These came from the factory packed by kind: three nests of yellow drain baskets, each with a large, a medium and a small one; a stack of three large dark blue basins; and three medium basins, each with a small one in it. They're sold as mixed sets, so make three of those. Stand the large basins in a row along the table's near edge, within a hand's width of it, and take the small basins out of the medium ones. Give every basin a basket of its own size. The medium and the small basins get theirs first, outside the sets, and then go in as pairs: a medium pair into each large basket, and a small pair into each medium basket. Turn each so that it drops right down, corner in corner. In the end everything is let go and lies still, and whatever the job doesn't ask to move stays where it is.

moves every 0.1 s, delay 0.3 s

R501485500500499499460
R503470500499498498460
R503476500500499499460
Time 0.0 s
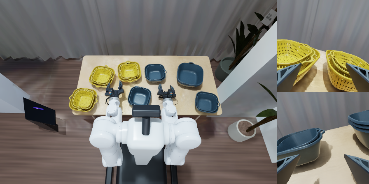C562 R557793421502518598597524494080e554766280 L454781421495510599596474508080e460764278

R508481499500496496471
R512482498498492493483
R520483499498489490494
R522492499497487488500
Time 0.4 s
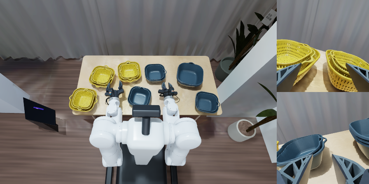C562 R557785421499519598597522497029e556766279 L454781421495510599596474508080e460764278

R525495499496486487500 L504500495496501499460
R525495499496486487500 L507500490493502499460
R525495500497486487500 L511498485491504498460
R524497499496486487500 L513500482488505497465
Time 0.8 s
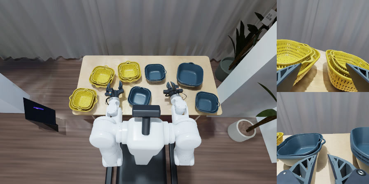C562 R564781420485526595599508513018e570764279 L454781421495512599596474508073e460764278

R525497499496487487500 L513498480487504498477
R525497500496487487500 L514497480487504498491
R525497500496486487500 L515497480488505497500
R525497499497486487500 L514497481488505497500
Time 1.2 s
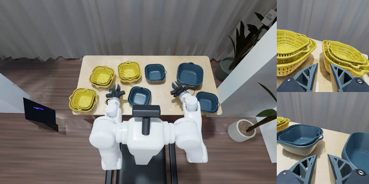C562 R574779418469537587592491537018e591757283 L459782413502530595596474506013e460762273

R525497499497486487500 L514498481487504498500
R525498499496486487500 L514497481487504498500
R525497500496486487500 L515497481488505497500
R524498500496486487500 L514496483488504497500
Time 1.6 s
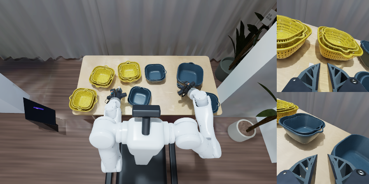C562 R581779417460547578581479555018e604749288 L464782406509547588596472505012e460761271

R524498500496487487500 L514496483488504497500
R524498499496487487500 L515494484488504497500e436503513
R524497499496486488500 L514498480486507500500e420499519
R525497500496486488500 L515498478485508500500e433497525
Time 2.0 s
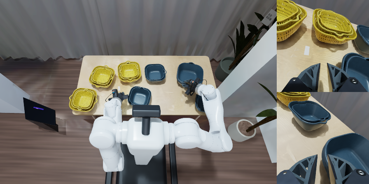C562 R591778416454560565563470572018e615738295 L470783397516563576595470505012e460761272

R516498501498493492500 L509499484490506501500e452495519
R513498501498494494500 L507498487492505501500e474498516
R513500498497491492500 L507499488492504500500
R512497502499495494500 L506497495496503500500
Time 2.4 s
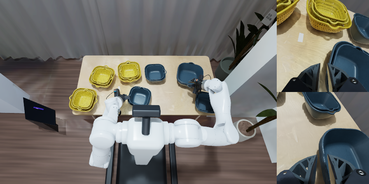C562 R600777415453572552542466584018e620730303 L475782390522574564594467506012e441762278

R508498501499496496500 L506497496496502499500e483497513
R507500499498495496500 L506498493495502499500e476495514
R507498501499496497500 L503498495496502501500
R506498501499497497500 L504499495496502500500
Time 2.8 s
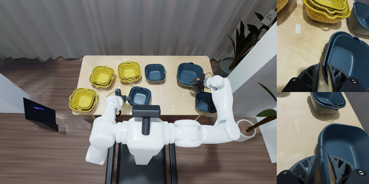C562 R604777414455577545531466589018e621727307 L477782386525580554594467504012e436762283

R506499500499497497500 L505498495497502499500e476492513
R506499500499497497500 L504499495497502499500e469488515
R506500500499497497500e503490504 L501500495496503501500
R503500501e504490502 L500500497
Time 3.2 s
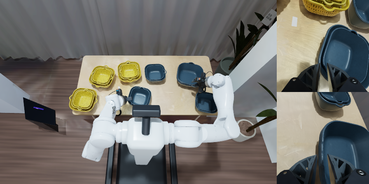C562 R606776414456580541524467591018e621726309 L480782383528583548594466505012e430760288

R503500500 Le487493507
Le487493505
hold
hold
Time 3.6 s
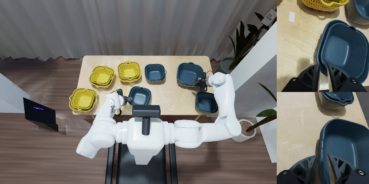C562 R608776414457582538520467592018e622723311 L481782381529585544594466504012e422757292

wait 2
R495510504499501500500 L505509505500499500500
R490520509499503500500 L509519509501498500500
R488520508 L508519508e492496508
R491514505 L506515505e483491512
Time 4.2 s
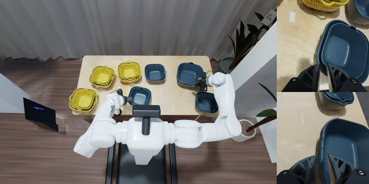C562 R608777414458582538520467592018e622724311 L481783381528585544594467504012e420756294

R495509505 L498513506
R496508504 L499511506
R498504502500500500482 L500511505
R498501500500500500482 L502511506e494497509
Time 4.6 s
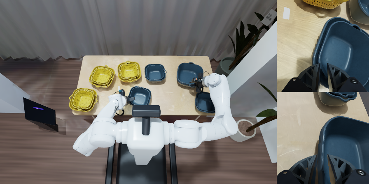C562 R604783417458582539522468592018e620727313 L484789384528585545594466505012e418755296

R499500500500500500494 L501508503500500501488e492495509
L497504502500500502488
R500486500e505490500 L498501501
R500471500e508484500
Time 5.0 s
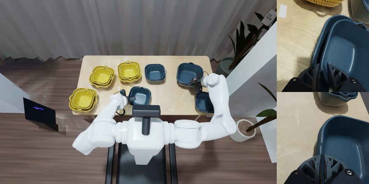C562 R604785418458582539522468592002e619728314 L485793386528585545594466505007e418755298

R499458498 L499483500
R495453494500499500498 L499466500e491494517
R493463491501498500498 L499457504502502500499e485488523
R491476489502498499498 L495460505502503501499
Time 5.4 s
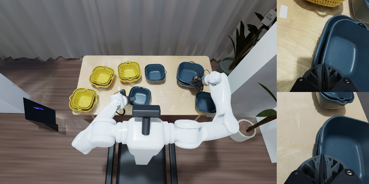C562 R603778417458582538523469592002e621724314 L484793386527585544594467506002e416754300

R490487486500498499498 L493464506502503501499
R487490482500497500498 L488470509501508501499e471470521
R484493477500497500498e511470479 L481476511501513501499e461457518
R483497473500497499498e512461478 L469487515501516504499
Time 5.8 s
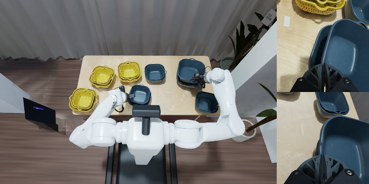C562 R600765413458582538520468593002e624717310 L484778386529586543594467503002e412750307

R484502471499496499498 L468496514500518503499
R482503471499496499498 L469499513500517502499e479469501
R483503471499497498498 L469500512499517502499e470443507
R484506469498496498498 L466501512499518504499
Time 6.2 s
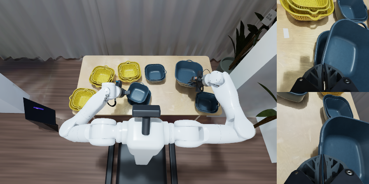C562 R593761405455581537517467593002e627704302 L478771389537586535593467482002e401736313

R484506469498496499498 L462499514500518505499
R483501472499496499498 L459496516501519505499e488430517
R482500473500496500498 L457494518501521504499e495443518
R481500473500497500498 L455493518500523503499e500460519
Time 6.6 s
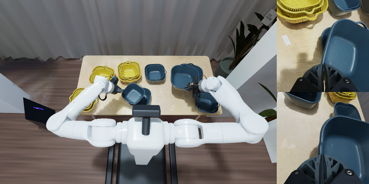C562 R585762394454582535513467594002e627681298 L470772392545586523584467458002e392718317

R482500472500497500498 L452492519500524504499e504472520
R481502473500496500498 L452494517499526504499e507480524
R482504473500497500498 L455496515498527504499e509484528
R482509475500497500498 L456498514498527504499e512487531
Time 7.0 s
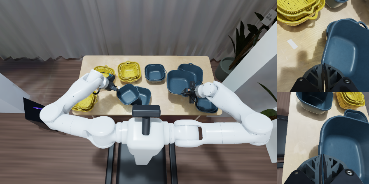C562 R577762383453582533508467594002e624671295 L461772397548587512573469439002e390702323

R483513476499497500498 L459499513498525504499e514489532
R486520480499497500498 L469509513499519503499
R490524484 L479517512499514502499
R493516490 L489514505499507502499
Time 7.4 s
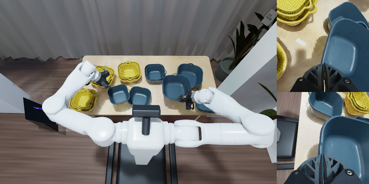C562 R570765373451582531504467594002e622666292 L447771402546588495549469418002e394698332

R496515495 L496516502
R499517498 L498518500500502500499
R499517498 L499519499
R499514499 L499515499
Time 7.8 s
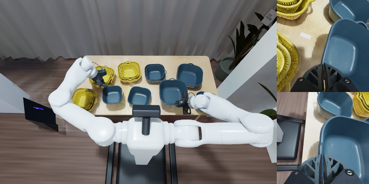C562 R566772368451582529502467594002e623668293 L439776406542590487536470411002e398697340

R499511499 L499512499
R500509499 L499510500499501500499
R500508500 L500509500e504499506
R500507500 L500509499
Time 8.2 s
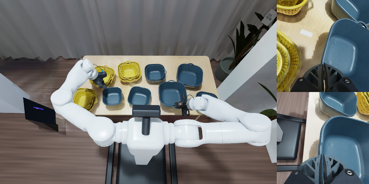C562 R566778368451582529502467595002e625673295 L438782406542590486534470411002e399699342

R500507500 L499507500
R500508499 L500506501500501500499
R499505499 L500505500
L500503499
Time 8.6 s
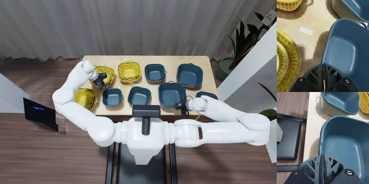C562 R566781368451582529502467595002e625675296 L438786406542590485533470411002e401700343

hold
hold
R500502502501500500498 L501499499500503500499
R500505504502500500498 L502496499499505500499
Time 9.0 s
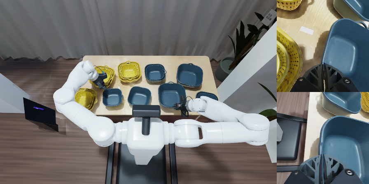C562 R566783367451582529502468595002e626677297 L438787406542590485533470410002e401700344

R500511503 L501500501500505500499
R500515500 L501505502500504500499
R500513499 L500512500
R500510499 L500517499
R501505500500500500514 L500515499
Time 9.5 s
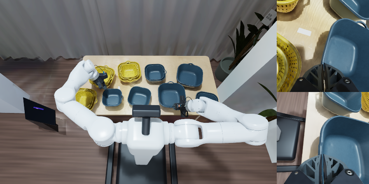C562 R566786369451582531502466594002e627680297 L438787406542589482527469409002e402700345

R501502500500500500510 L500510499
R508490498500500500506 L500505500500500500514
R516480496 L500503500500500500511
R525481504500501497500 L494488503501501500507
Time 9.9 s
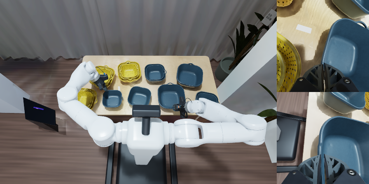C562 R566789369451581531502466594012e627681297 L438792406541589481526469409002e404702347

R529486512499502496500 L487474506e498484500
R518492510500502497500 L489479507e499485500
R519494514500502497500 L486484509505504501500
R523495517499502497500 L483483510507509501500
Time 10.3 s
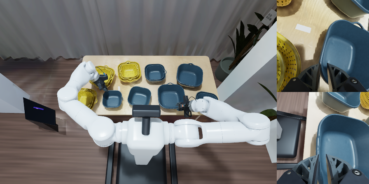C562 R574782369453583530502467595012e625674296 L436788407541589481525469408012e404701347

R529493524500503496500 L479487513510511502500
R528494523500503496500 L480494514511513502500
R528494524500503495500 L480497513511514502500
R528495523499503495500 L481497513512514502500
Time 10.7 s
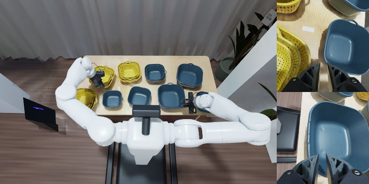C562 R582781374457585530503468595012e625673296 L432783410539591484516476404012e404697347

R528495523500503496500 L482497513512514502500
R528495523500503496500 L481497513512514502500
R528495522499503496500 L482497513512514502500
R527494523499504496500 L481497513512514502500
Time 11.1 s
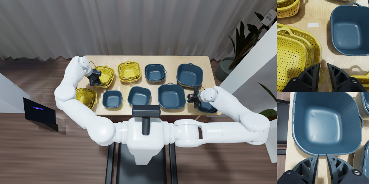C562 R594778382464588530505469595012e626678297 L424782416534594492495493400012e403696346

R528495523500504496500 L481497513512514501500
R527495523500503497500 L481497513511513501500
R527495523499503497500 L482498511510512502500
R524494523500504497500 L486499509508510502500
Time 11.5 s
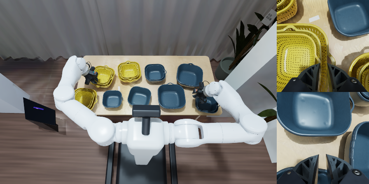C562 R607776392472591530507471595012e628689299 L417781422532595503470513406012e402696345

R513493517502503499500 L491500505505505501500
R511493514502502500500 L493500503504504501500
R514495512500501498500e495522510 L494500503504505500500
R512496512 L494500503503504500500
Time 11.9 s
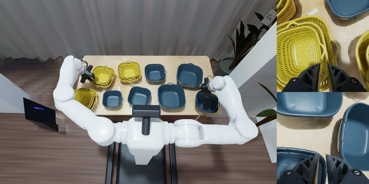C562 R617776398477593529509472596012e628704301 L412780426531595509457522413012e402696345

R508496510500501500500 L494501502502503501500
R508498508500502499500 L497500502502502501500
R506498507 L498500502502502500500
R506498505 L497500502
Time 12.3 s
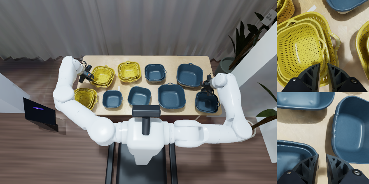C562 R622774402480593529510472596012e627712304 L409780427532594512451527417012e402696345

R506498504500501499500e500496505 L496500502501502501500
R505499504e500495505 L498500502502502501500
R506499504 L499500502502502500500
R504499503
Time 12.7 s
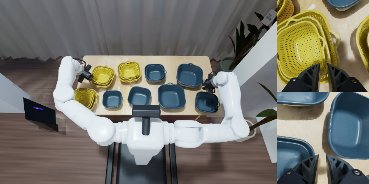C562 R625774404481594530511472595012e626714307 L408780428532594513449528419012e402697345

L498500500
hold
hold
hold
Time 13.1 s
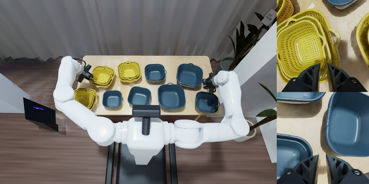C562 R627773406482594530512472595012e626713308 L408780429532594514447530421012e402697345

L503511502
L506521503500499501500
L508522502
L507518501
L504513501
L503510500
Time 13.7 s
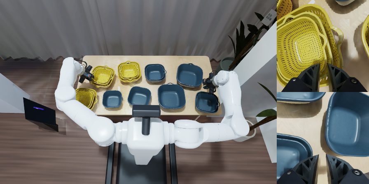C562 R627773406482594530512472595012e626713308 L409784430531594515448530420012e403698346

L501505500499500500488
L501502500499500500488
hold
hold
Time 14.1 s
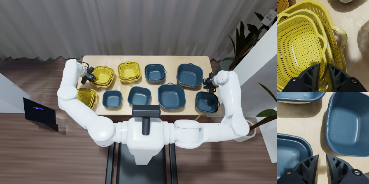C562 R627773406482594530512472595012e626713308 L411789430531594514448529420008e405701348

L501484499
L501468499
L504458496
L508457489502498500498
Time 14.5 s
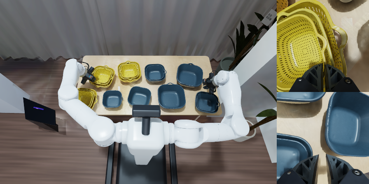C562 R627773406482594530512472595012e626713308 L411789430531594513447528420003e404700347

L512468481502497500498e478491465
L514478476502497499498e479497464
L515490471501497499498
L514495470500497500498
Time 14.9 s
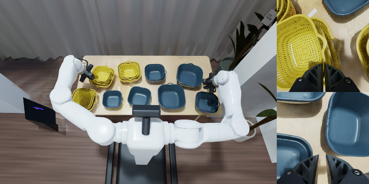C562 R627773406482594530512472595012e626713308 L413775426530595514449528419003e399694340

L516496470501497499498
L516497470501497500498
L516498470501496500498
L517498470501496499498
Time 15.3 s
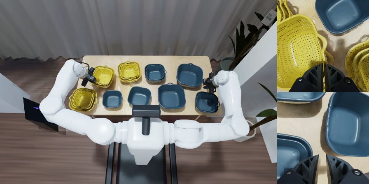C562 R627773406482594530512472595012e626713308 L419771414529594516453529416003e391694327

L516499469500497499498
L515499470500497500498
L516499470501496500498
L516499469501496500498
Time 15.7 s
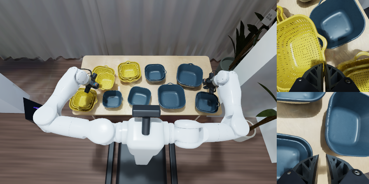C562 R627773406482594530512472595012e626713308 L425771402529594518459529414003e388694315

L516500469500497500498
L515500472500497500498
L510500482
L507505486500499500498
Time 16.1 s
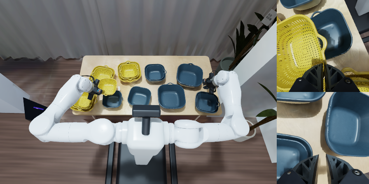C562 R627773406482594530512472595012e626713308 L431771389527594520464530412003e386696304

L507508486500498500498
L507509485
L506507488500499500498
L505506490
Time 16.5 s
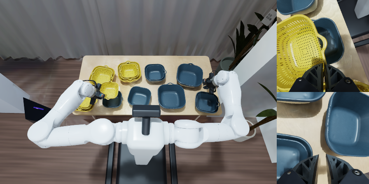C562 R627773406482594530512472595012e626713308 L435772382526594521466530411003e386697298

L504504492500499500498
L503504493
L503504494e500495496
L503504493500499500498e500495496
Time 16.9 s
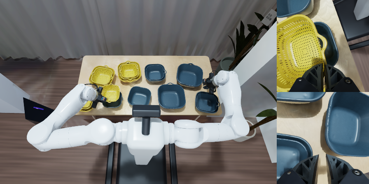C562 R627773406482594530512472595012e626713308 L437774378526594522468530410003e386697294

L503505492
L502503495
hold
hold
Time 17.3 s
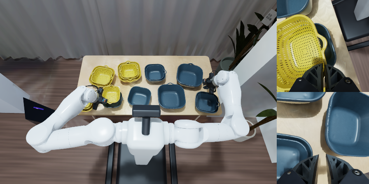C562 R627773406482594530512472595012e626713308 L438776375526594522469530410003e386696293

hold
L500511500
L500522500
L500528498498500500498
L501528499
L501524499
